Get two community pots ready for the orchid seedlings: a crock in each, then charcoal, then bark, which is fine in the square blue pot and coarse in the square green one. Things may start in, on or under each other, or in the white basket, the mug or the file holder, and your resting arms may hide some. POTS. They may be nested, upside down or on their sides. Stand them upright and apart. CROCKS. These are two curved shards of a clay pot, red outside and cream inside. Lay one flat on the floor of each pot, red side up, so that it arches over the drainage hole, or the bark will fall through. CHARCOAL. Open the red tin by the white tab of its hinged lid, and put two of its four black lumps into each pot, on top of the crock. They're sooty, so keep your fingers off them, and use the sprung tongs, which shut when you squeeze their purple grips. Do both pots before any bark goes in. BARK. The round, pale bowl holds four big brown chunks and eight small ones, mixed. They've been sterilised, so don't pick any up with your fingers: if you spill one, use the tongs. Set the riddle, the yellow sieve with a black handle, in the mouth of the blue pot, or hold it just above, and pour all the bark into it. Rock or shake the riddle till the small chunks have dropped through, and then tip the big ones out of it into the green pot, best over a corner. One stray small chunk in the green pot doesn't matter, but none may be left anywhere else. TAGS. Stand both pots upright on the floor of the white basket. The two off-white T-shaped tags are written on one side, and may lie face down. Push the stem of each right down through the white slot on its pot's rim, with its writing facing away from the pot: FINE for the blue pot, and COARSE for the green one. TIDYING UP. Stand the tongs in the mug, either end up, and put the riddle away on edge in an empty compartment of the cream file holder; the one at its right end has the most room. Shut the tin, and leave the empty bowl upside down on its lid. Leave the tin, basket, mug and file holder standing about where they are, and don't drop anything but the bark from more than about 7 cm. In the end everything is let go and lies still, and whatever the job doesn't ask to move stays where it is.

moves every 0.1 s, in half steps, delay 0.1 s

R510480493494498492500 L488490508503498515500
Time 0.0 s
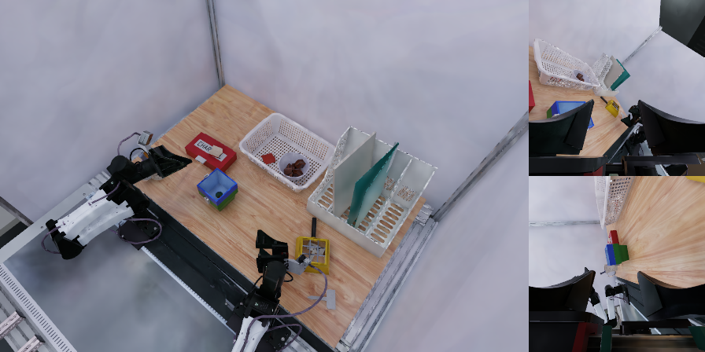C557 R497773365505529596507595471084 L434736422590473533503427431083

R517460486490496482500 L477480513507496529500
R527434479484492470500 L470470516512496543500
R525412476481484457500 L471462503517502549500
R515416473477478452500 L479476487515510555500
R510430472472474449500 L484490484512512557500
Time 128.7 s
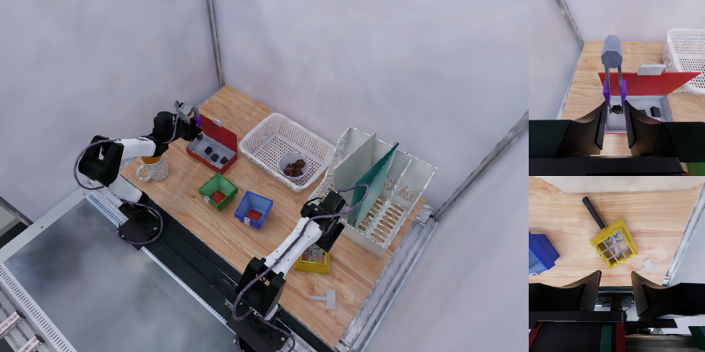C557 R543771362522594526577500436058 L430771492555531577581502441028

L539442401481484508490
L528460409484480508490
L514470425484476508490
L499478455490476507490
L500470454493478504490
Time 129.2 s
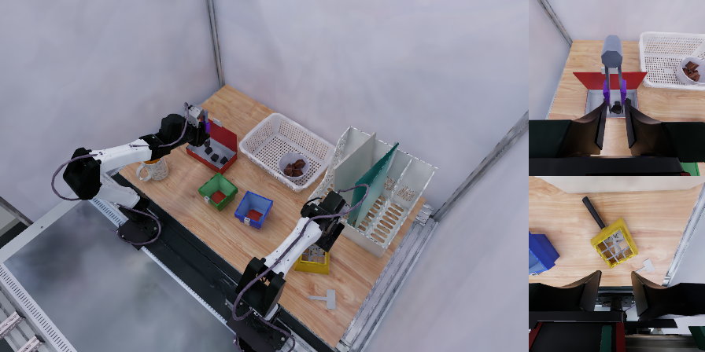C557 R543771362522594526577500436058 L441762473555539574581500441028

L506462448497478502490
L520452430498480501490
L516452448499482498490
L506456452499478498490
L502464450498476501490
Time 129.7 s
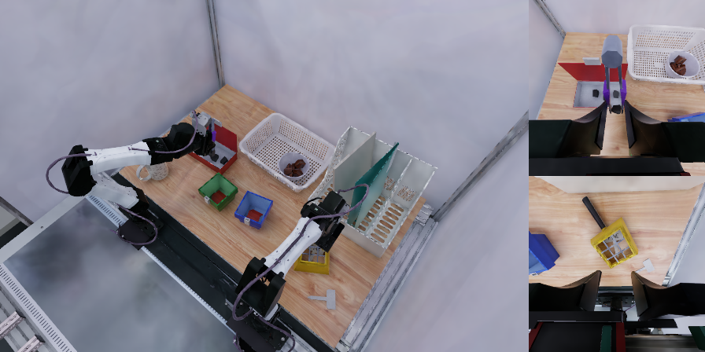C557 R543771362522594526577500436058 L447759461551543574582500443028

L513464433498476501490
L510468447500482500490
L505478453499478503490
L501486451499474506490
L512484436499476506490
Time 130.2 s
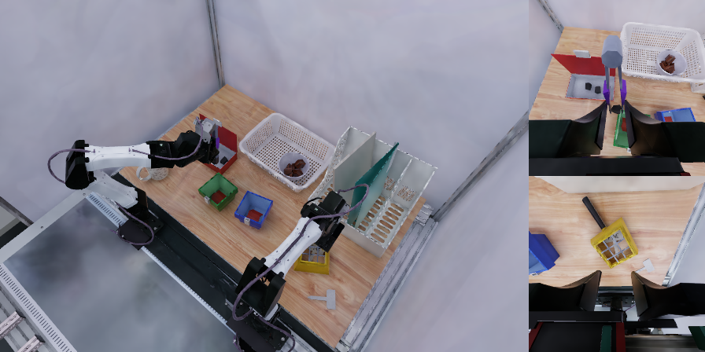C557 R543771362522594526577500436058 L452757449548545576585499447028

L507482449499480503490
L498496458501478502490
L491504462502476503490
L499508455503476505490
L503506454504480502490
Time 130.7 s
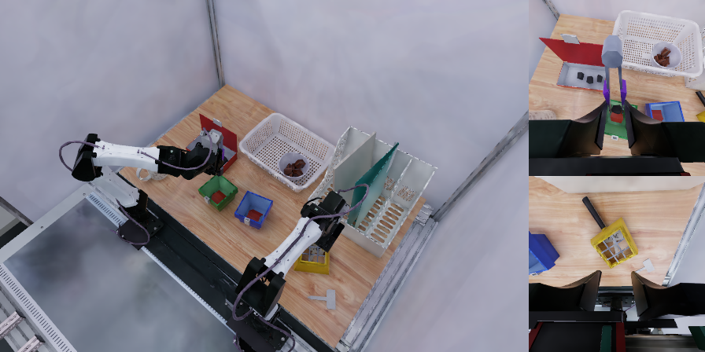C557 R543771362522594526577500436058 L457759437543549576587499451028

L490506478506480501490
L481504496509482499490
L479500505510486500490
L480504506511488502490
L481512503511490505490
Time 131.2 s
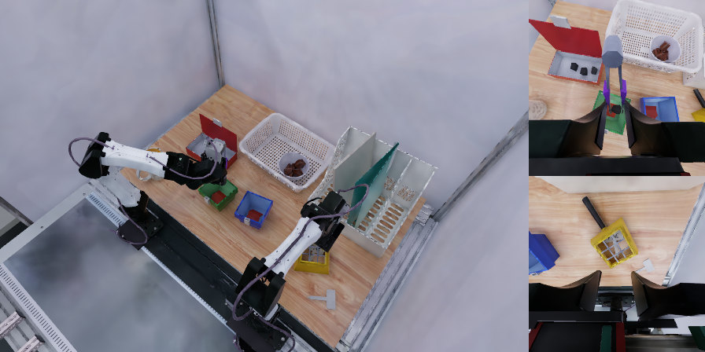C557 R543771362522594526577500436058 L460763431540551576589497455028

L481518503512492507490
L482518502511492505490
L485514503511492505490
L486506505511492502490
L486500505511494502490
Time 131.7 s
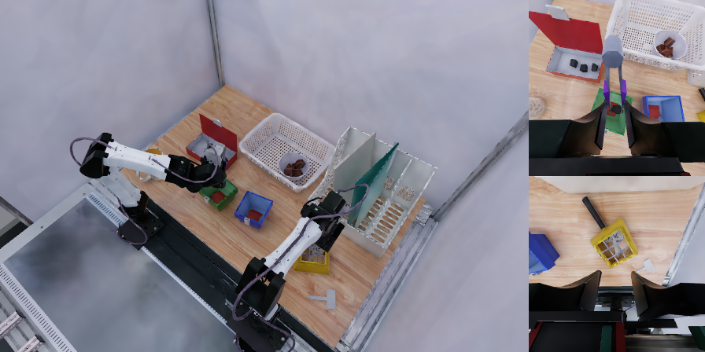C557 R543771362522594526577500436058 L459767430538551577590498457028

L485496506512494504490
L485494506512494504490
L487490506511494502490
L486490507511494502490
L486492507509494503490
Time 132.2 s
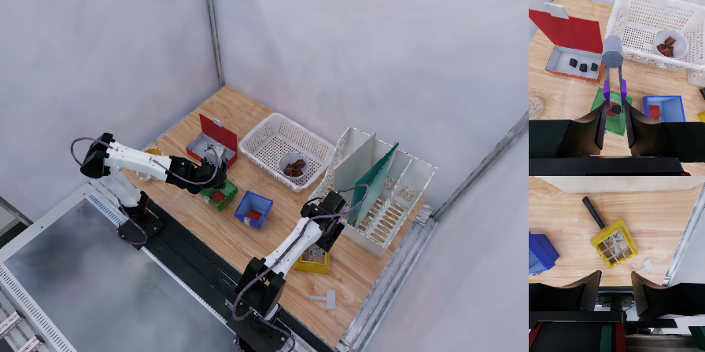C557 R543771362522594526577500436058 L459768430538551577590498457028

L486494507508494504490
L487498506506496505490
L491500504503498505490
L494502502
hold
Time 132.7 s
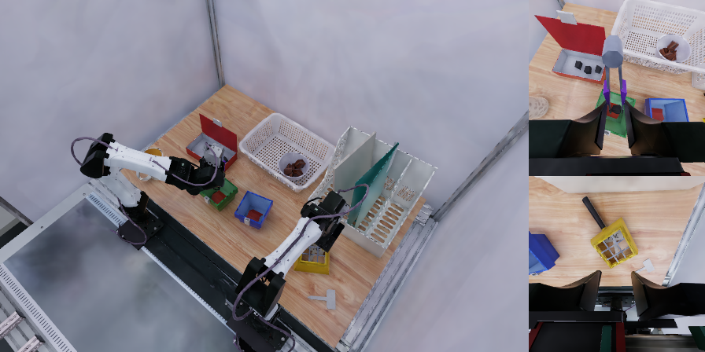C557 R543771362522594526577500436058 L457767431536548580591500459028

hold
hold
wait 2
L502516496
L501530494
L500548493
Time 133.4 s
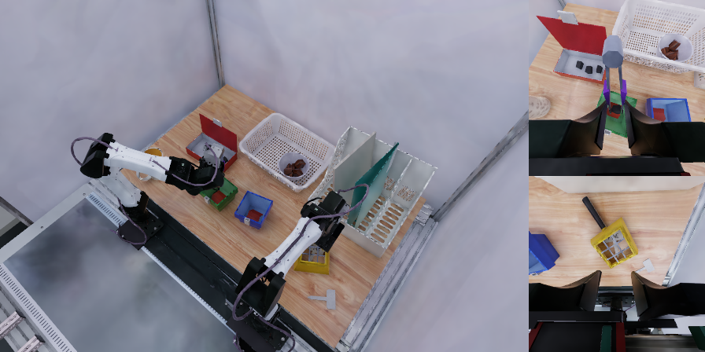C557 R543771362522594526577500436058 L456768431535548581591502459028

L503556491
L509556489498500494490
L512548489499500491490
L514532493499498488490
L515524494499498488490
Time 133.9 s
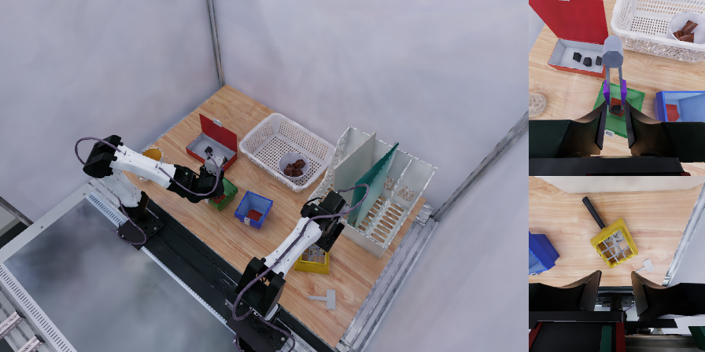C557 R543771362522594526577500436058 L454779429533550580591506458028

L515520497499498488490
L512522497500498490490
L509522496502498492490
L511512498502500492490
L511510498502500492490
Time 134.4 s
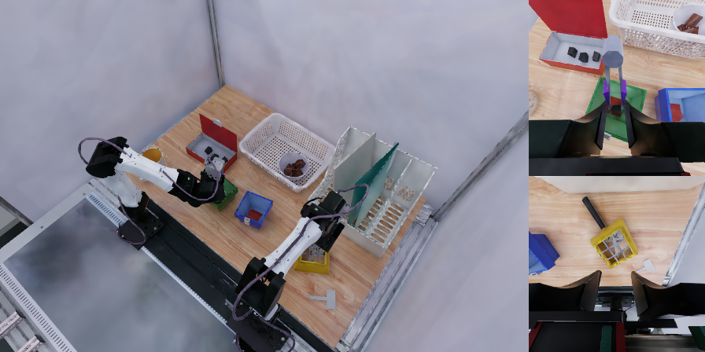C557 R543771362522594526577500436058 L455784428534550580591504459028

L509510499500498493490
L509512499500498493490
L506516498501498494490
L506512498501500494490
L507506500501500494490
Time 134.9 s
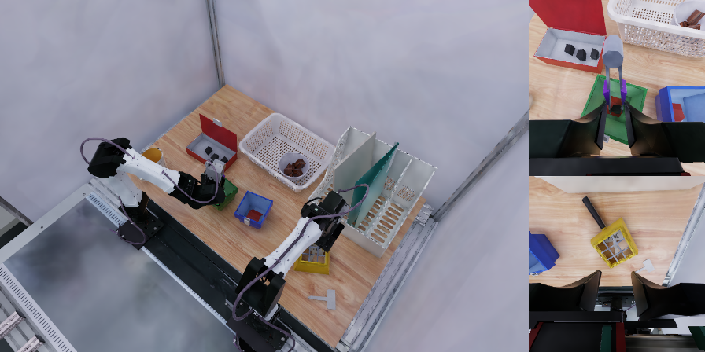C557 R543771362522594526577500436058 L455787428534549580591504459028

L508498502500498493490
L508498502501498494490
L508498502
L508498502
L507496500
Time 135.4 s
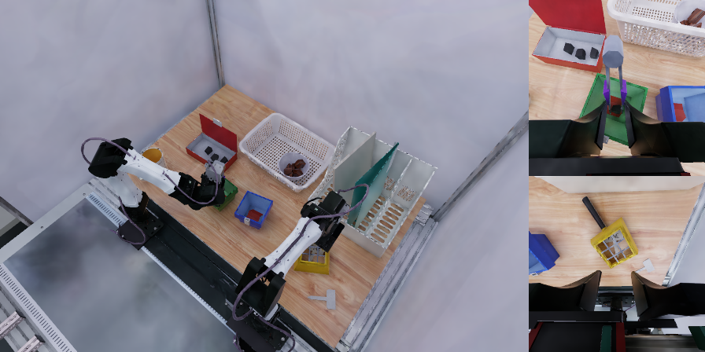C557 R543771362522594526577500436058 L455787428534549580591503459028

L506496501
L504496499
L503496501
hold
hold
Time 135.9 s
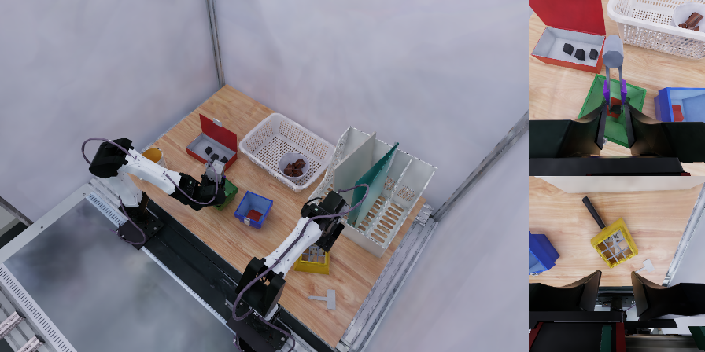C557 R543771362522594526577500436058 L456787428535548580591502460028

hold
L500498500499502498514
L500498500499502498506
hold
L497500499500500500495
hold
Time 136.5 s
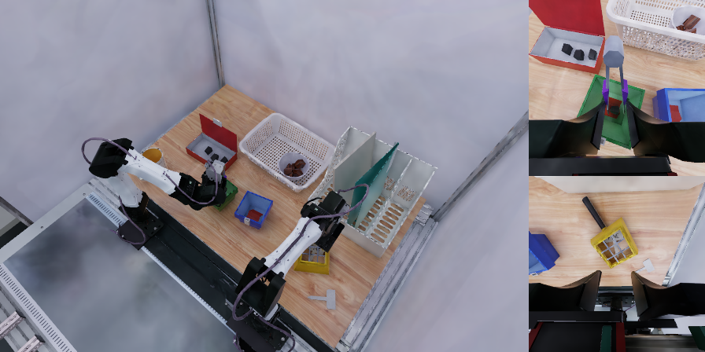C557 R543771362522594526577500436058 L456787428535548580591500460036

L496502501
L496502501
L497480502
L501458504
L503428508
L508404512
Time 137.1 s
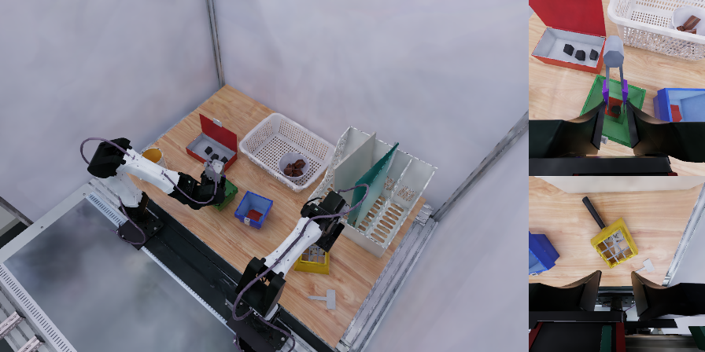C557 R543771362522594526577500436058 L455785428535548580591501459035

L511382517
L505374521502502503500
L485388553506506505500
L471404578511510505500
L462436594511512505500
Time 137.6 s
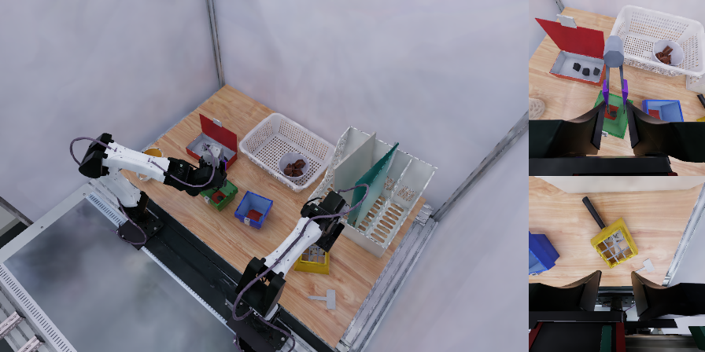C557 R543771362522594526577500436058 L457764433537544582591497459035

L473460588510518500500
L487486577508522502500
L496498573508526502500
L502494574508526497500
L505490574509526492500
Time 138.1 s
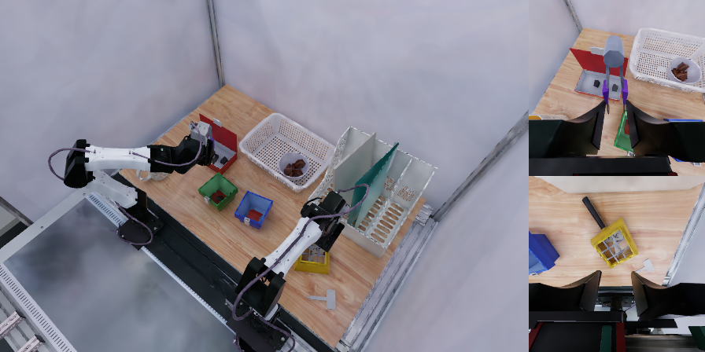C557 R543771362522594526577500436058 L446758452537539584591502459035

L507490575509528489500
L509494574511530488500
L509494574513530487500
L511498573514530485500
L513500573516530484500
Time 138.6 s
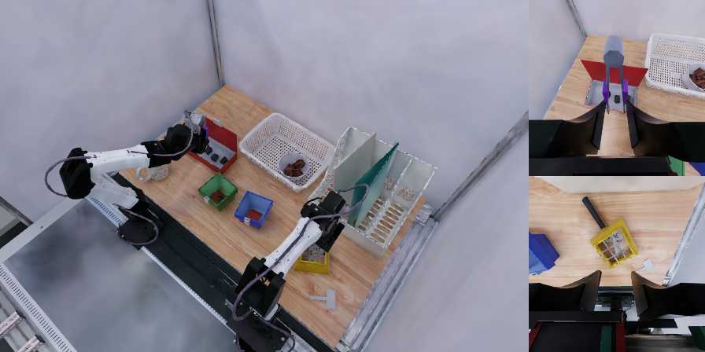C557 R543771362522594526577500436058 L438761469540536584590503456035

L516506574516532484500
L519520567517532486500
L521522556517530486500
L525518544519530485500
L526504535519528485500
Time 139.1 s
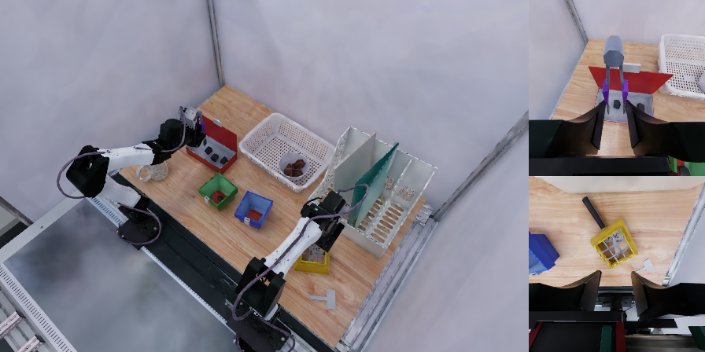C557 R543771362522594526577500436058 L433769482546532583587502451035

L528498524519524485500
L530494516517520486500
L530496509514518488500
L524498508510514490500
L522496507510512490500
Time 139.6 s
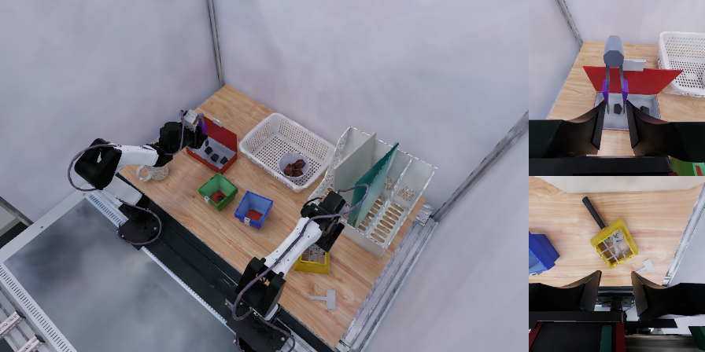C557 R543771362522594526577500436058 L434775485552527581584502446035

L519498506509512492500
L516502506507512493500
L516504506507512493500
L515500504507510493500
L517494503507510493500
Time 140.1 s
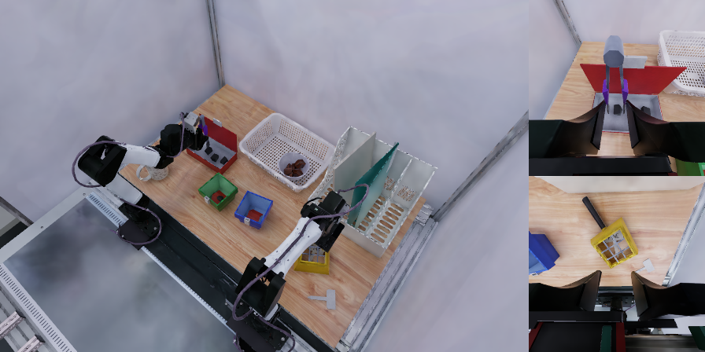C557 R543771362522594526577500436058 L435778486553526581584502445035

L517488503507510493500
L518484505507510493500
L517488503505510494500
L514490503504510495500
L509492503502508496500
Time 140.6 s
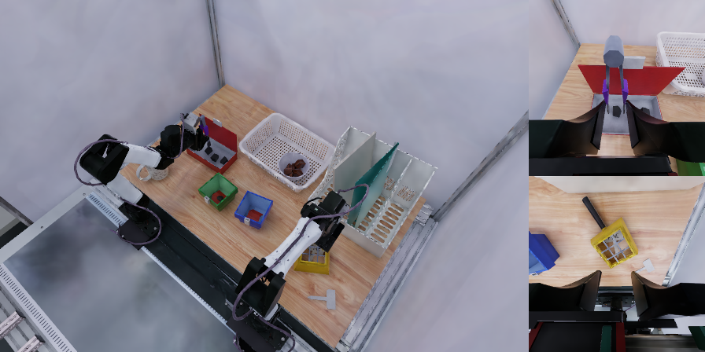C557 R543771362522594526577500436058 L436777486555524580582501443035

L506492501
L504494502
L503496501
hold
hold
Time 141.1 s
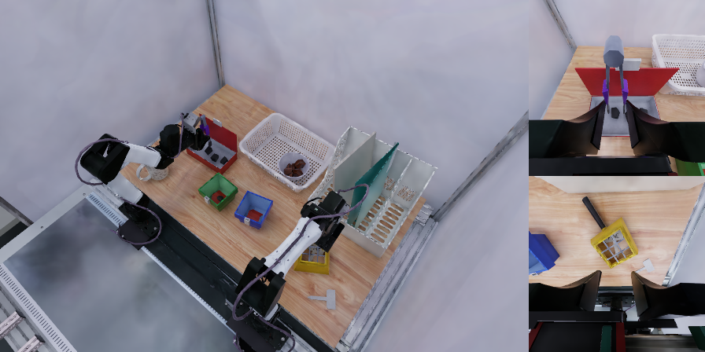C557 R543771362522594526577500436058 L437777486558522579581500441035

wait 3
L499514503
L499528506
L499544506
L497550502
L495536496
L494530495
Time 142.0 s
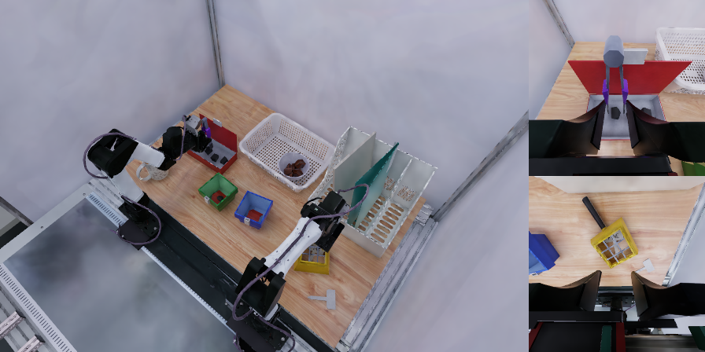C557 R543771362522594526577500436058 L437783487557524578581500441035

L495520496506498498500
L495524496
L494526495
L496522493
L496520493
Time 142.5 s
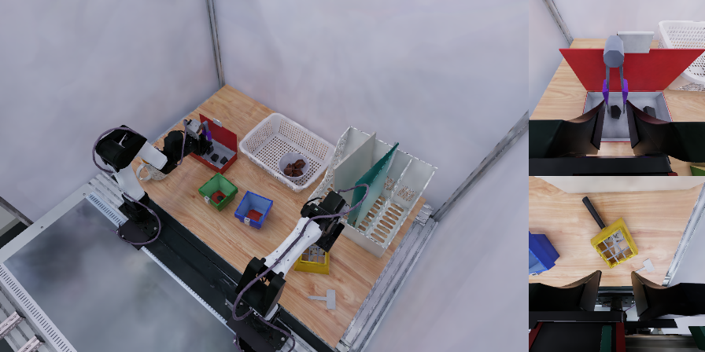C557 R543771362522594526577500436058 L437788487558523579581501441035

L494522492
L493526490
L493520490
L494514492
L493508493
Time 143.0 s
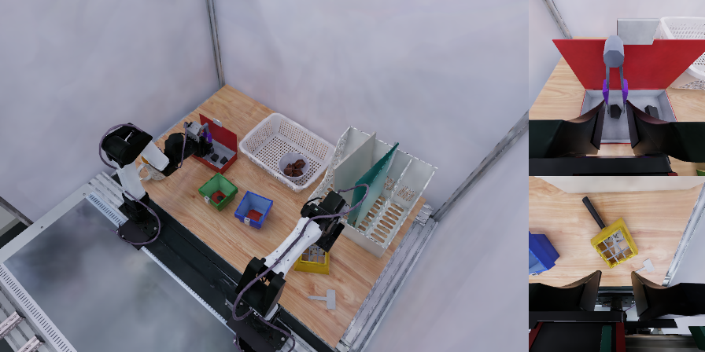C557 R543771362522594526577500436058 L438791487558522579581501441035

L493508490
L493510490
L493512490
L493512493
L495506496
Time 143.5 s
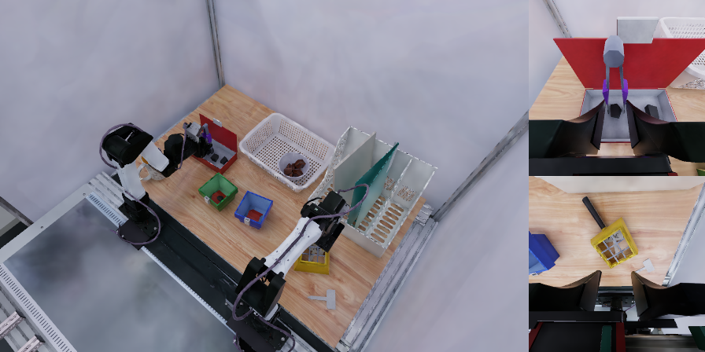C557 R543771362522594526577500436058 L437791487558521579581501441035

L496504498
hold
hold
hold
hold
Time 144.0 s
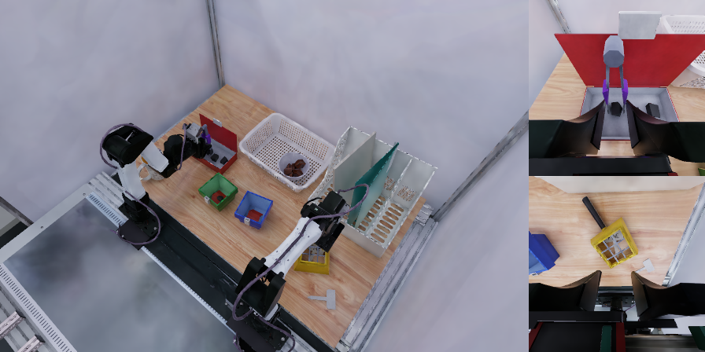C557 R543771362522594526577500436058 L436791487557522579581501442035

hold
L500500500500500500484
L502500499500500500484
L502500499500500500488
L502500499500500500489
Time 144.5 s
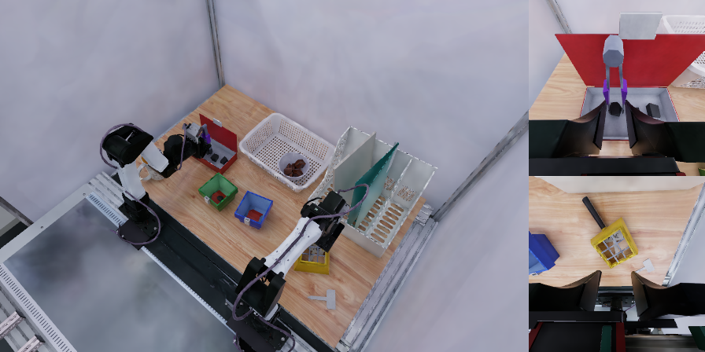C557 R543771362522594526577500436058 L436791487557522580581501442031

L502500499500502500489
L502500499499502498489
L502478499
L502454499
L503422501
L504394502
L510380490498506501490
L516380474493510504490
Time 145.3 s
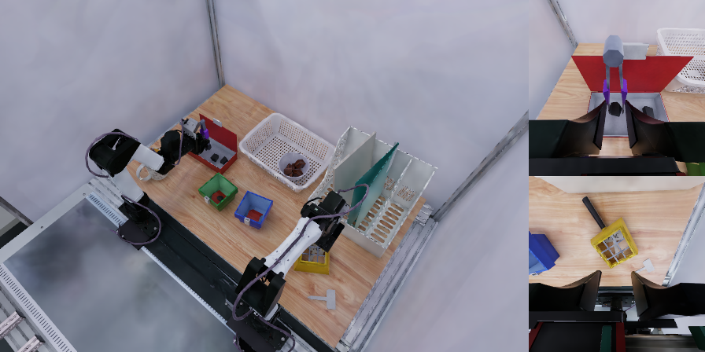C557 R543771362522594526577500436058 L436780486557519580582501442031

L524400435487514509490
L531420404483518514490
L532452394480518516490
L521472403480512516490
L511482417481508515490
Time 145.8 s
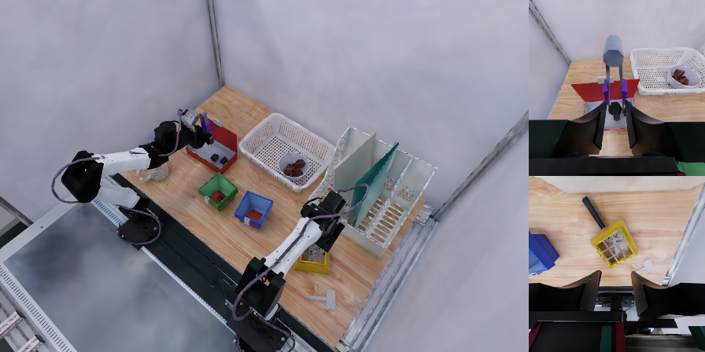C557 R543771362522594526577500436058 L443758472566519573574502432031

L502490446486502512490
L503480444488502508490
L509470438492500506490
L518460423492504503490
L511458442
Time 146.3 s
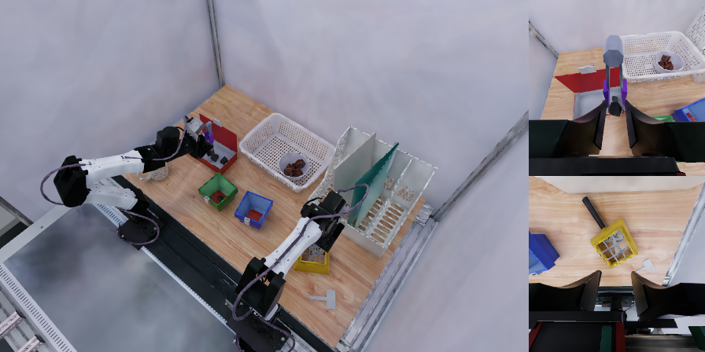C557 R543771362522594526577500436058 L447758458569529566568503427031

L505464446494498499490
L505472443494498502490
L513474423492502503490
L508470441494502499490
L502482450494498499490
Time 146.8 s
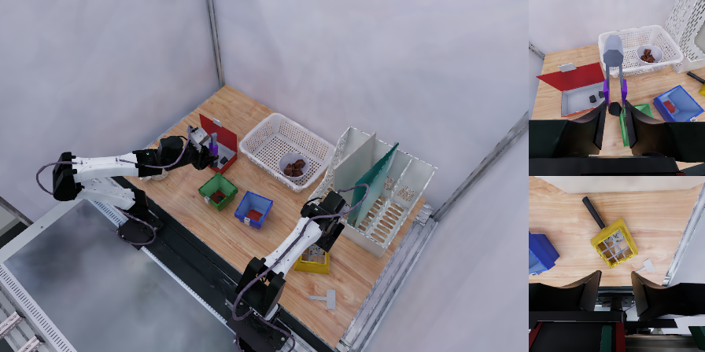C557 R543771362522594526577500436058 L452756443574532559561504421031

L499494455494498499490
L503502447493500500490
L504504449493502500490
L496516473494496499490
L490526492496494501490
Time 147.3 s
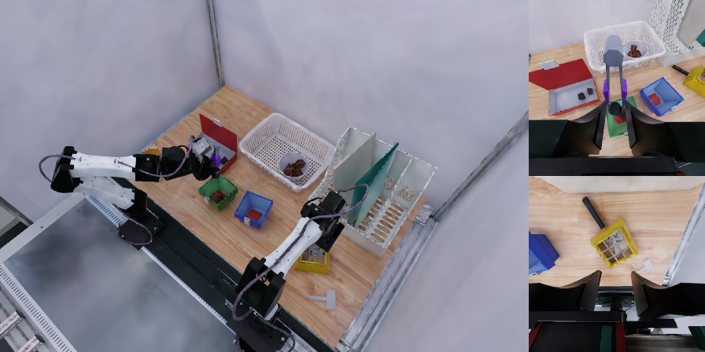C557 R543771362522594526577500436058 L455757432577534554557502418031

L488534501496492501490
L491528501496494501490
L496516501497496495490
L499510498498496494490
L499512498497498495490
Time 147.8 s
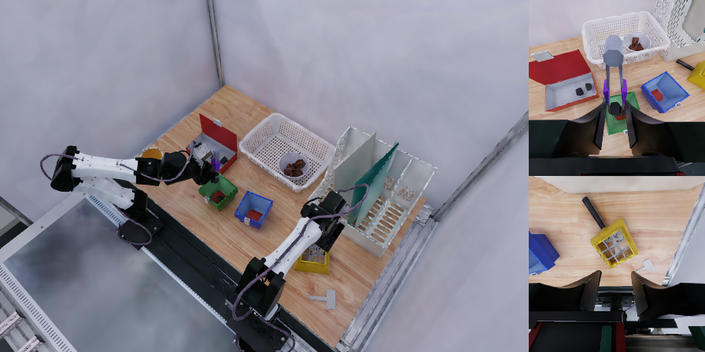C557 R543771362522594526577500436058 L453763431575536555558503418031

L499510498
L500506500497498495490
L500504500497498495490
L500500500497498495490
L500496500497498495490
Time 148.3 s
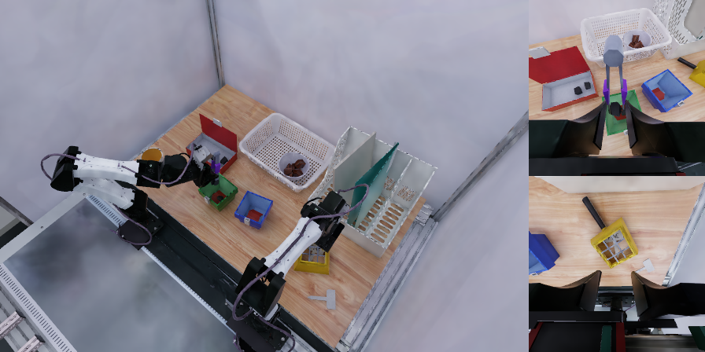C557 R543771362522594526577500436058 L453765431576536555558503418031

hold
hold
hold
L499514498
L498528497
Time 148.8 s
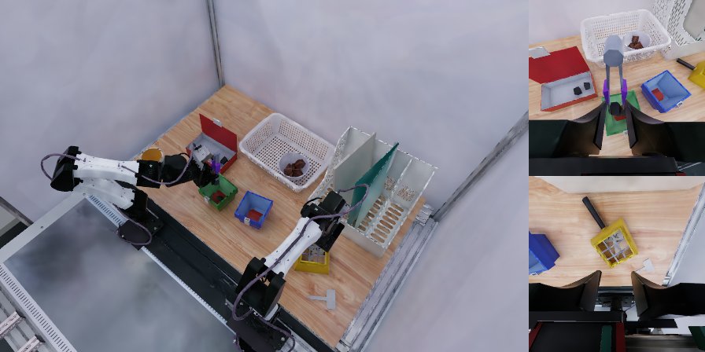C557 R543771362522594526577500436058 L453765430576536555558502419031

L496544498
L499548498
L503548498
L506544498
L508526497
